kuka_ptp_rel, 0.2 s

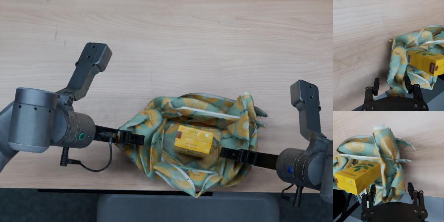R joints -12 43 -29 -125 114 35 -59, 239 -84 76, 15 43 -89, -14 -88 -45, 70. L joints -14 58 45 -115 -122 51 46, 268 138 85, 2 -43 -90, -13 -90 42, 57. Camera 162 56 1071, 16 0 -99, 2 -100 0

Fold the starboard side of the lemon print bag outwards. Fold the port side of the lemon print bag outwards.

R: PTP_REL {A1 0.32, A2 -0.09, A3 -0.41, A4 0.14, A5 -0.16, A6 0.16, A7 -0.14}
R: GRIP(32.0)
L: PTP_REL {A1 -1.37, A2 0.81, A3 2.11, A4 -0.26, A5 0.27, A6 -1.28, A7 -0.92}
L: GRIP(16.2)
